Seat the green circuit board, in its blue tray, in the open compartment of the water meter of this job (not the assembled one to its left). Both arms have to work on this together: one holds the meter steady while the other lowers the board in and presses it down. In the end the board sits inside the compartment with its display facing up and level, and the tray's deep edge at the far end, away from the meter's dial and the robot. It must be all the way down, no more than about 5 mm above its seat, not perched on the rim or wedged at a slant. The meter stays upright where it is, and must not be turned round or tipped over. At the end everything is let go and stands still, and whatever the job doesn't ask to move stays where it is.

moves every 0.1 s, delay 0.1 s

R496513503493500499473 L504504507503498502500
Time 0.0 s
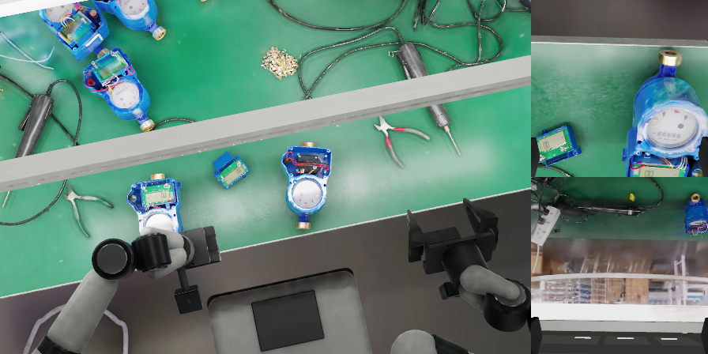C582 R567753272484561578402501479089e623769191 L461811254503600499403503477089e413749184

R490525506486500499473 L509508512506495503500
R485541509479501498485 L516511518510493505500e503516505
R482550510475501497500 L520514521512492506500e505522508
R479557509473500496500e504483537 L523512524513491506500
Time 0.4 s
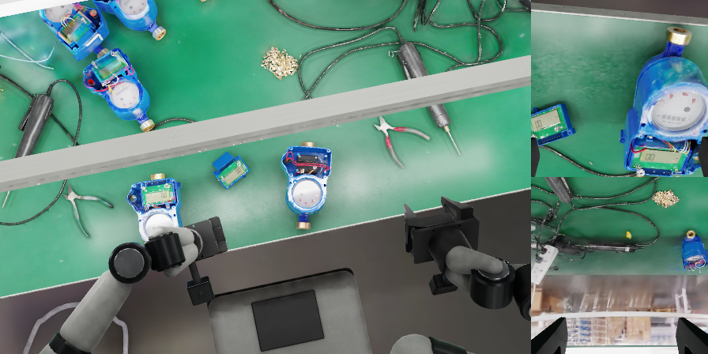C582 R563765275487576564402499480060e625764197 L464815261495599510405498469089e414754186

R478559507474500496500 L522509526514491506500
R478554503479499496500 L525513523513491505500e514538514
R479554502481499496500 L527515522512491505500e518536516
R481561499480500498500 L523509526514491507500
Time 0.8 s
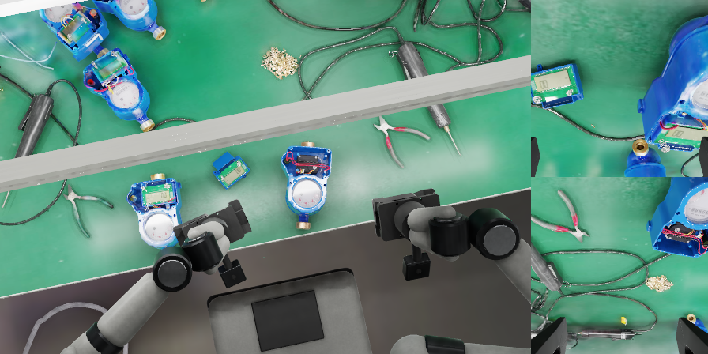C582 R556789277492594534402498482060e625757211 L473821271482595528410496457089e419769191

R480560497482500498500 L519507529515490507500
R481560494485500498500 L522513524513490505500e524529518
R481559492488500499500e489482533 L522518522511490504500e524521519
R482559489490500499500e488483532 L517512527513491506500
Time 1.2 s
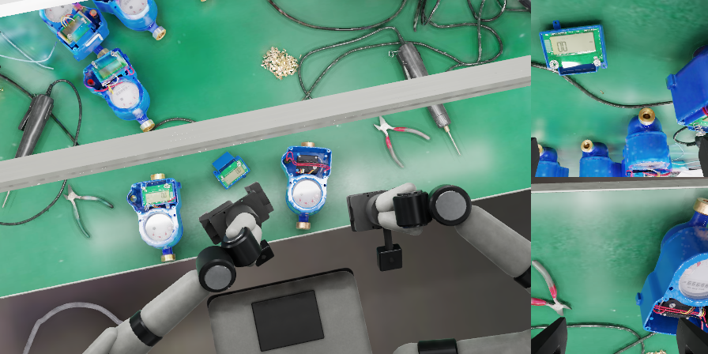C582 R549814276495599510401497484060e621754224 L480826282468585542417496444089e428783198

R481553488494498499500 L515509529515491506500
R482546489496499500500 L513517523508494503500e522515516
R489548484495500499500e485498523 L510523519502497500500e517507515
R492535488e487493519 L502515518
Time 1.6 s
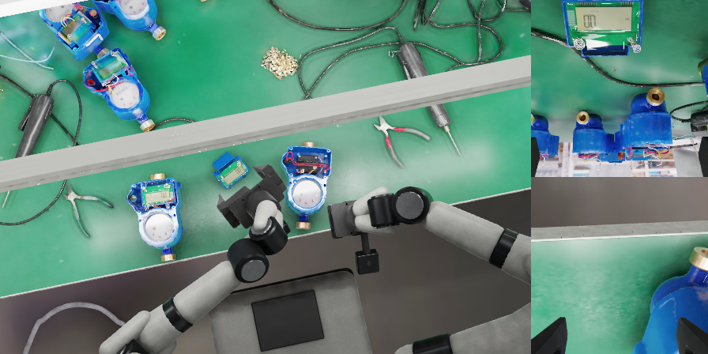C582 R543836271496600501401497485061e616751234 L484832293456575550424498435089e438791204

R492523492 L501509514
R493509496 L500504508
R497503497 L500502503
R498501498 L502500501
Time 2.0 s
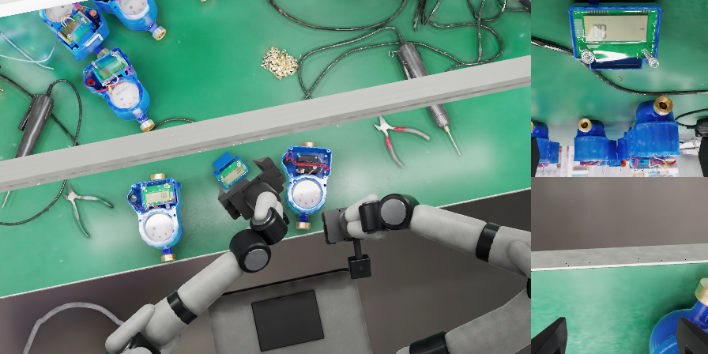C582 R541844269498600500401498484061e612750239 L484836297455574550424498435089e440791207

R498500498
R498500498
R497500498
R498500499
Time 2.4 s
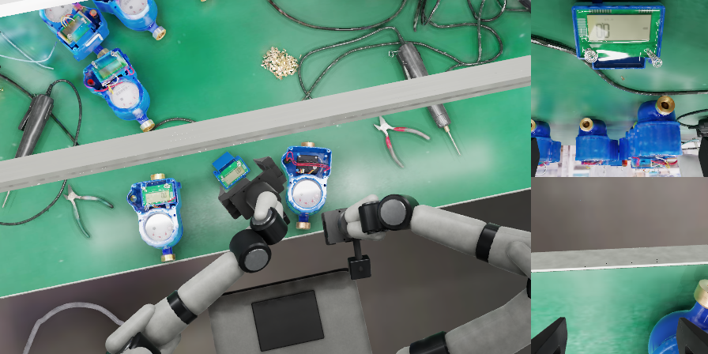C582 R541844269497600500401497484061e612750239 L484835297456574550424499435089e440791207

hold
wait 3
L498510502
L496520504
L492534507
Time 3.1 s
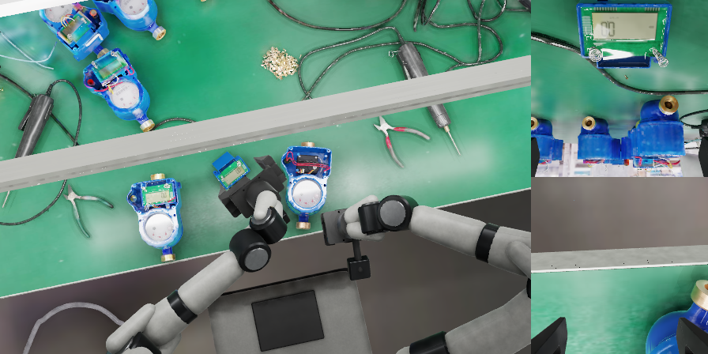C582 R540844269497600500401497484061e612750239 L484837298456574552423500436089e441792207

L491541509
L491538509
L493532508
L496522508
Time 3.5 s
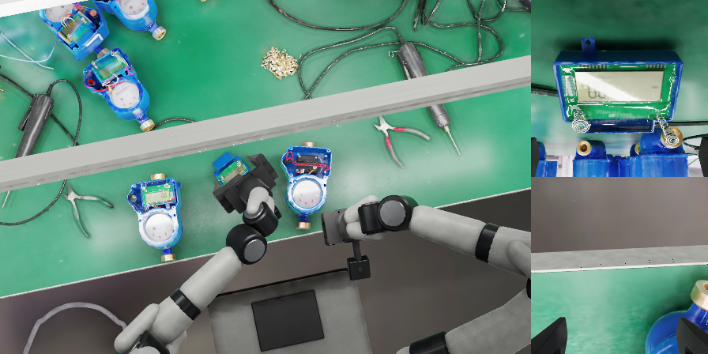C582 R540844269497600500401497484061e612750239 L480852302456574551424499436089e444795207

L496517506
L499508503
L500503500
L501501499500500500468
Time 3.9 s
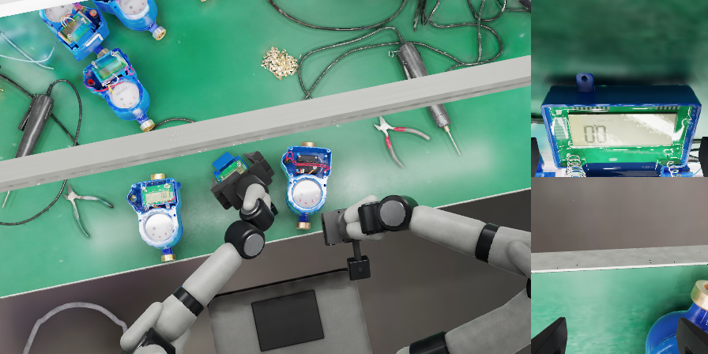C582 R540844269497600500401497484061e612750239 L478857304456574551424499435089e446796207

L501501500500501500468
L501501499500500500482
L501501499500500500487
L500501499499500500487
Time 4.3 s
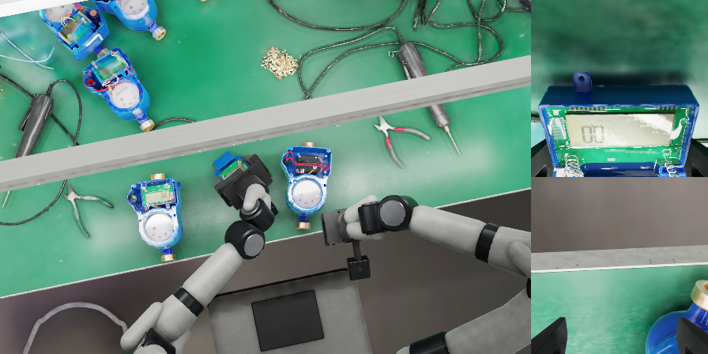C582 R540844269497600500401497484061e612750239 L479857304456574551423500436071e445796207

L500501499499500500487
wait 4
L500486499
L500472500
L500453502497506499490
Re493482509 L499443503493511498490
R489502500e483477520 L497436505491513498490
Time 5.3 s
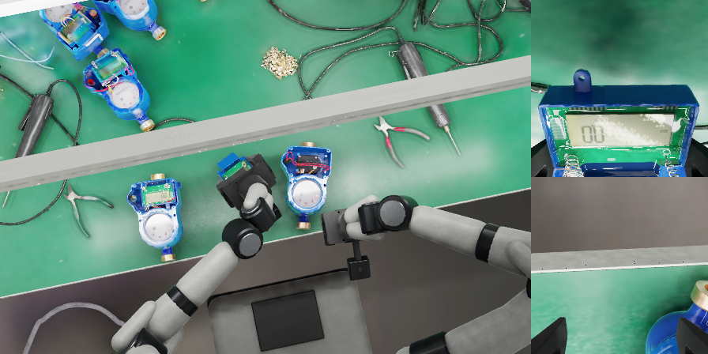C582 R541845268497600499401497485061e611750240 L481846302462579549420498440071e441791208

R478501503 L498437505490514498490
R466506502 L504440503489516498490
R463514501e458491532 L507440503489516498490e488447524
R467522499506508503493e465497525 L520444505489516497490e498446530
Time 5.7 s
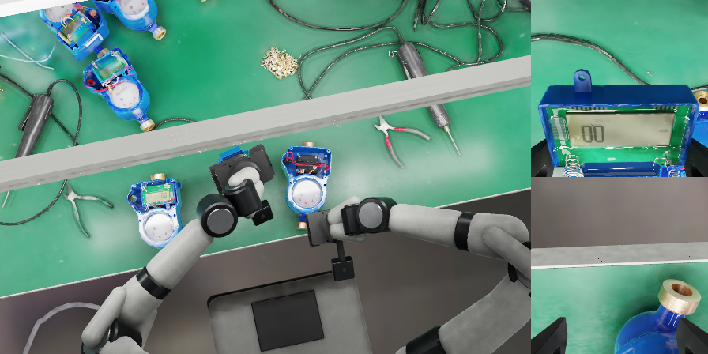C582 R530846269497600500401497484061e603745248 L484823303477588541409495460071e434776215

R475525503514514505493 L526446509489515498490
R485526501514514505495 L543475506489516497490
R493528499512512504500e463500519 L554499506489516496490e534482534
R498521501508508502500 L553520504488516496490e540486533
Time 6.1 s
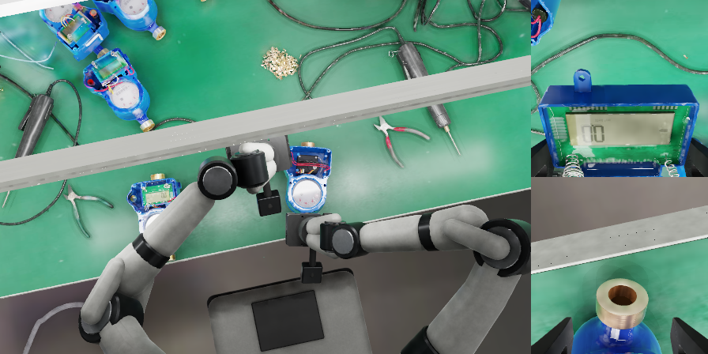C582 R520855271491598520400490501054e590745256 L496809305489595528402494482071e439761228

R501516500503504500500 L553523504489517495490
R503509501501502500488 L549520505490514494490
R505504504501501499488 L546521503491513495490
R504501505501501499471 L535514503495507497490e534496514
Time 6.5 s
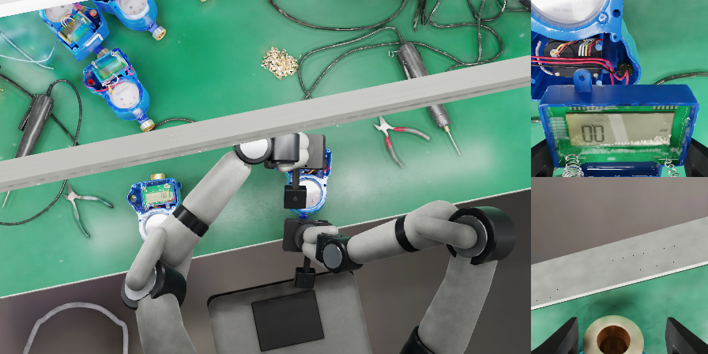C582 R518860270490596524401488505045e581745260 L515820306498599512400498503071e455760239

R505501506501502500477 L526510501499503498490e521495508
R504501506501502500488 L512503502
R504500506501501500488 L503499504
R504501505501501499488 L500499503
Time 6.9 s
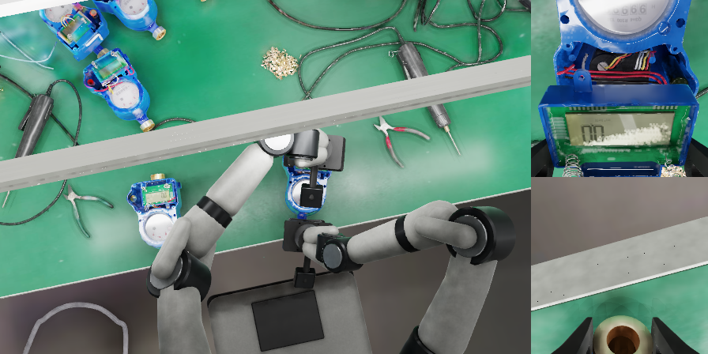C582 R518860270490596524401488505032e581745260 L523825305501600509400501509071e464760242

R505501504 L499499503
R504501504 L500498503
R504501504 L500498503
R504502503 L499499502
R504502504
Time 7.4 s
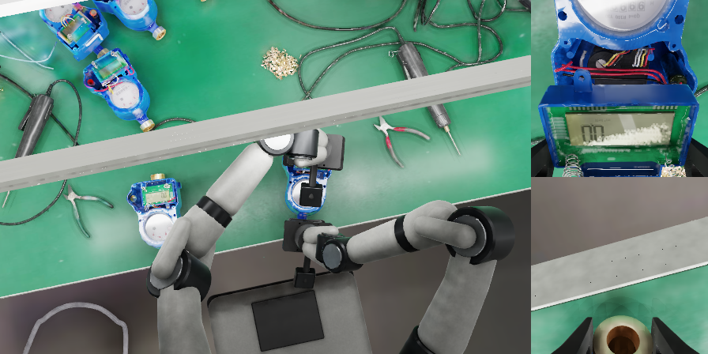C582 R518860270490596524401488505032e581745260 L523825306501600510400501508070e464760242

R504501504
R504501504
R504501504 L502504499500503500490
R504501504 L504509498500506500490
R504501504 L504512497499505500490
R504501504 L504512497
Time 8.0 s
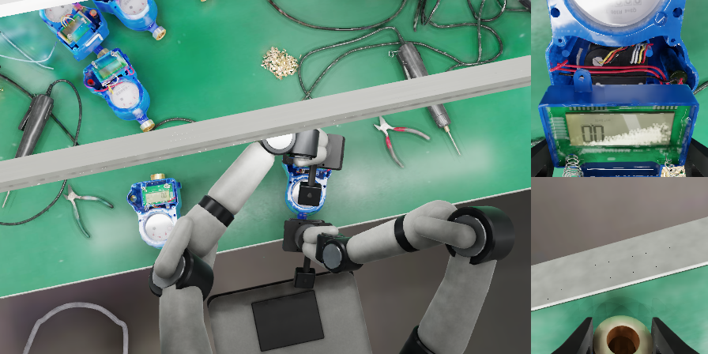C582 R518860270490596524401488505032e581745260 L523826307501599511401500512070e465760242

R504502504 L502510498
R504502504 L501507498
R504501504 L502504500
R504501504 L503503500
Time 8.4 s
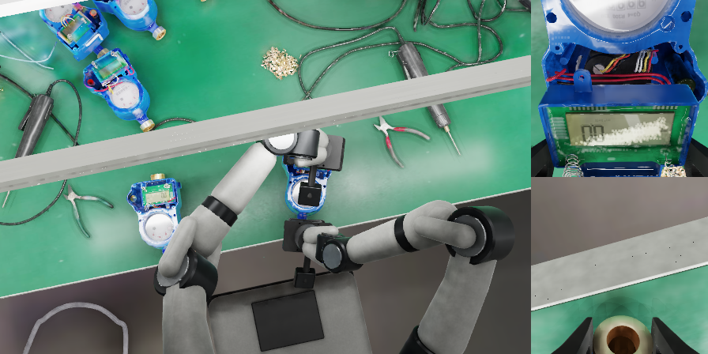C582 R518860270490596524401488505032e581745260 L524829307501599511401500512070e467761243

R504501504 L502502499
R504501504 L502501498
R504501504 L501502498
R504501504 L501502498
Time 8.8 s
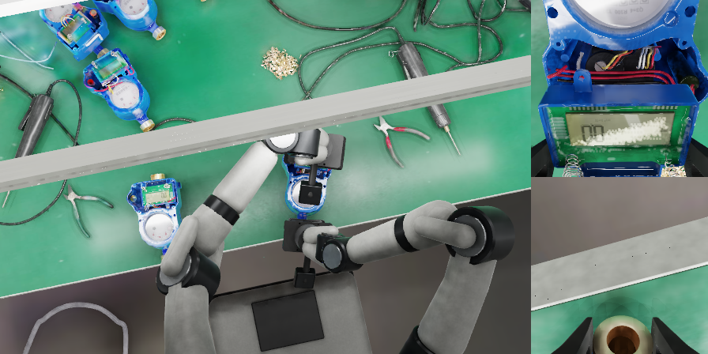C582 R518860270490596524401488505032e581745260 L524829308501599510401500512070e468761243

R504501504 L501502497
R504502504 L500501498
R504502503
R504501504
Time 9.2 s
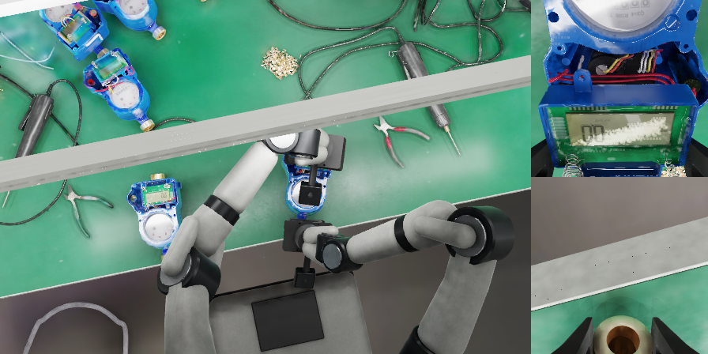C582 R518860270490596524401488505032e581745260 L524830307501599510401500513070e468761243

R504501505
R504501504 L500502501
R504501504 L500503503
R504501504 L501504504
R504501504 L502504502
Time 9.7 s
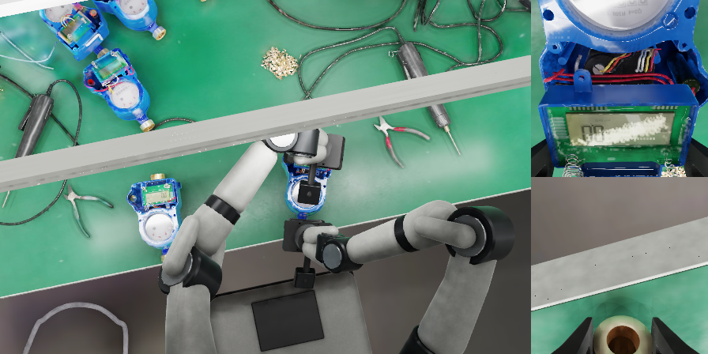C582 R518860270490596524401488505032e581745260 L524831308501600510401500513070e469762243

R504501504 L502504501
R504501504 L501504501
R504502504 L500505501
R504502504 L501504501
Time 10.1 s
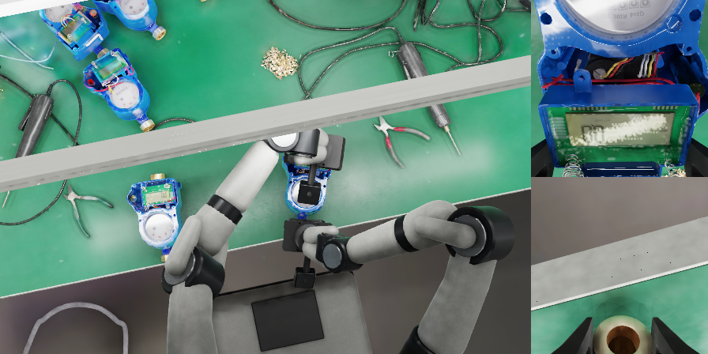C582 R518860270490596524401488505032e581745260 L524832308502600509401500514070e470762243

R504501504 L501505501
R504501504 L501505501
R504501504 L500505500
R504501504 L500505500
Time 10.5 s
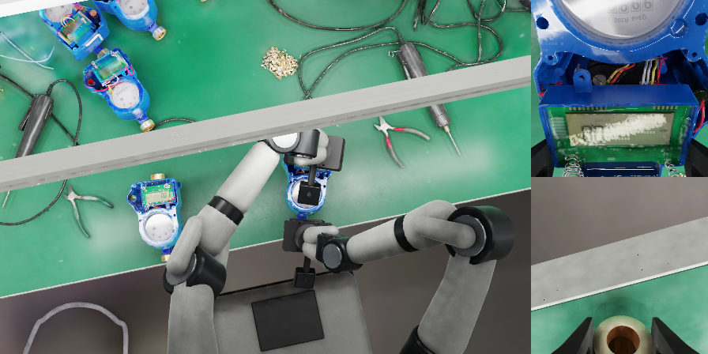C582 R518860270490596524401488505032e581745260 L524834307502600509401500514070e470763243

R504501504 L500503501
R504501504 L500503501
R504501504 L500504501
R504501504 L501505501
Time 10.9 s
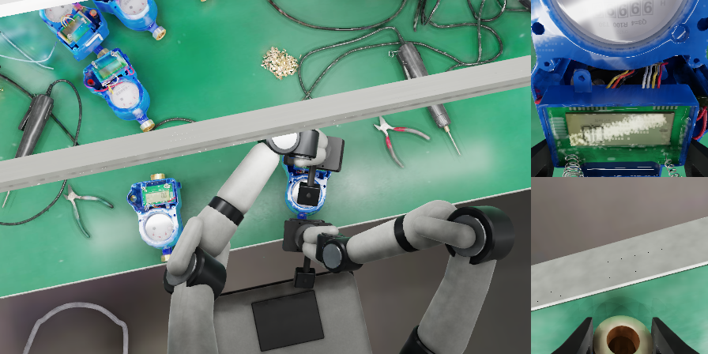C582 R518860270490596524401488505032e581745260 L524835307502600509401500514070e470764243

R504501504 L501506501
R504501504 L501505501
R504501504 L501505501
R504501504 L500504501
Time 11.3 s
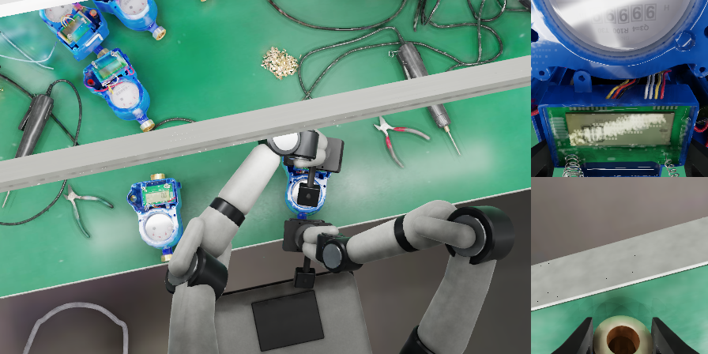C582 R518860270490596524401488505032e581745260 L524838307501600509401500514070e471765243

R504501504 L501504501
R504501504 L501504501
R504501504 L501505501
R504502503 L501506501
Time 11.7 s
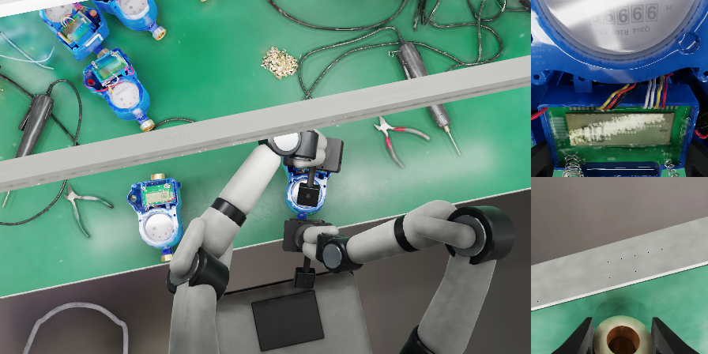C582 R518860270489596524401488505032e581745260 L524839308501600510401500514070e471766243

R504502504 L500500500
R504501505 L500500500500500500490
R504501505
R504501505
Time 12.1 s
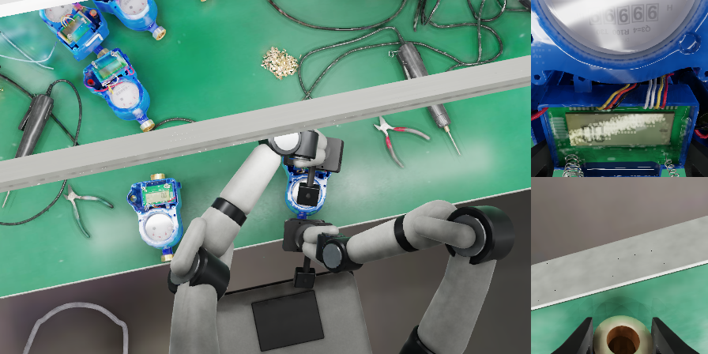C582 R518860270489596524401488505032e580745260 L524839308502600510401500514070e472765243

R504501505
R504501505 L499501500500500500514
R504501505 L499500500500500500505
R504501505501501499514
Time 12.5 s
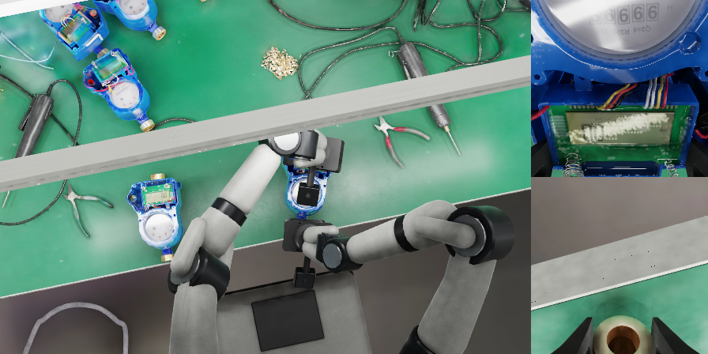C582 R518860270489596524401488505032e580745260 L524839308502600510401501514075e472765243

R504501505501501499511
R504500504501501499508
R499499499
R499499498
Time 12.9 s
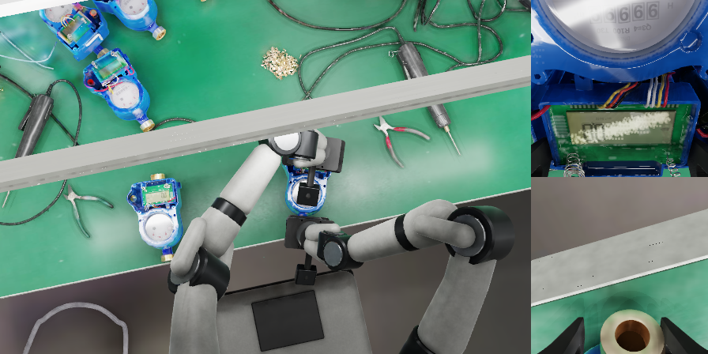C582 R519861271491596525401489507041e580745260 L524839308502600510401501514075e472765243

R499499498
R499498499500500501516 L500495500
R500498498500500500516 L500490500
R501490495500499500510 L498479500500500501515
R502481493e517492493 L497470500501500502515
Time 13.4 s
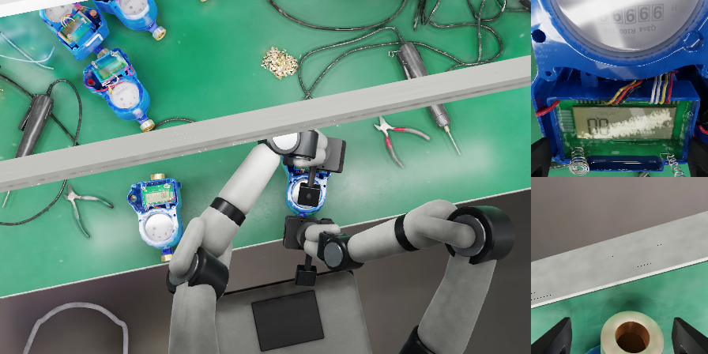C582 R519860270490596525401488506056e582744259 L525835307503600508401502514081e470764243

R505476497e522489491 L495466500502500502509
R507477499 L494467500
R507484499 L492477500
R507489499 L494485501
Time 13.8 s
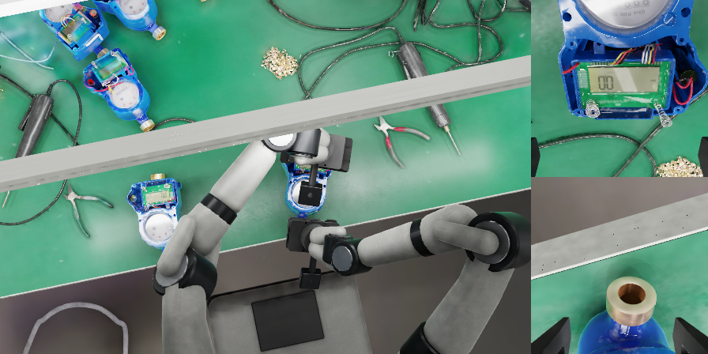C582 R521851270489596527401487505057e588740257 L524823307503599510401501515089e466759243

R506496497 L496494500
R504499497 L497498500
R501501497e498498501 L498499500
R501501495e495496502
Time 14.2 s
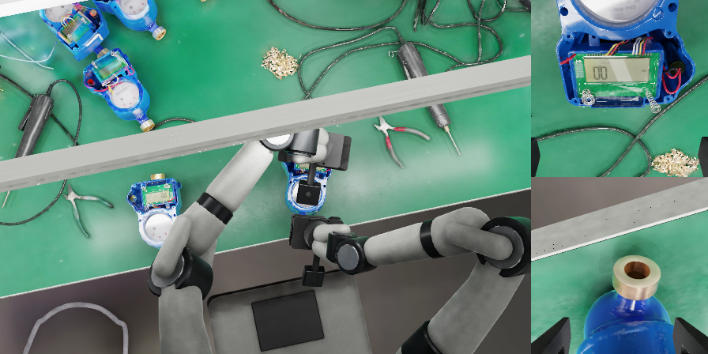C582 R522849271490596527401488506057e591739255 L523821306503599510401501515089e465757243

R501501496
R500500497e496497502
R501502496e493495503
R500501497
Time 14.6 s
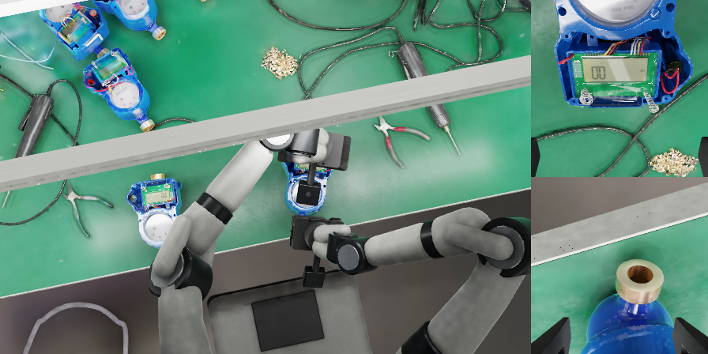C582 R523850270490596526401488506057e591739255 L523821306502599510401500515089e465757243

hold
Re497497501
Re496496502
Re496496502
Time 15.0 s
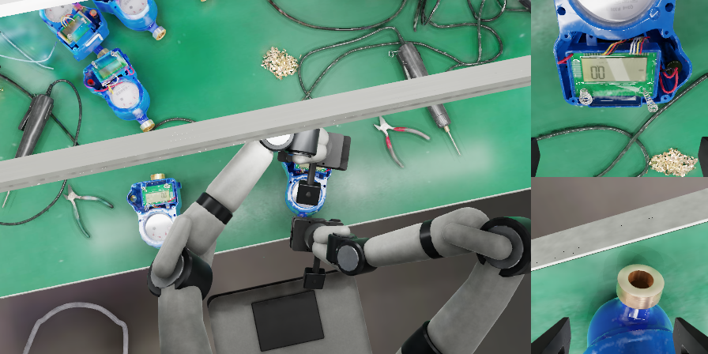C582 R523850270490596526401488506057e591739256 L523821306502599510401500514089e465757243

Re496496502
Re496496502
Re496496502
Re496496502
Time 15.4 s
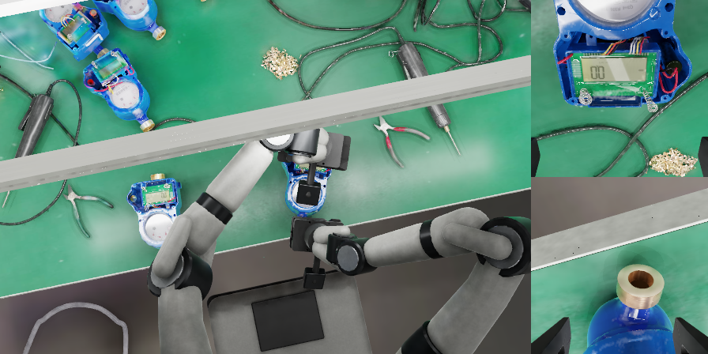C582 R523850270490596526401488506057e591739256 L523821306502599510401500514089e465757243

Re496496502
Re496496502
Re496496502
Re496496502
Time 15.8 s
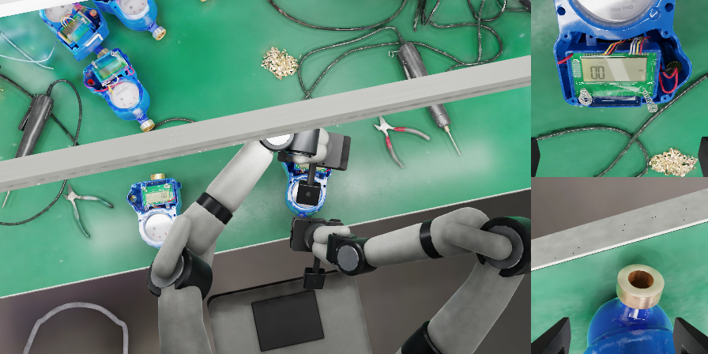C582 R523850270490596526401488506057e591739256 L523821306502599510401500514089e465757243

Re496496502
Re496496502
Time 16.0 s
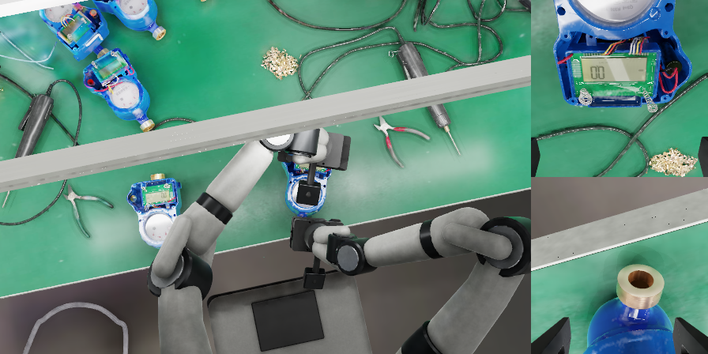C582 R523850270490596526401488506057e591739256 L523821306502599510401500514089e465757243

done
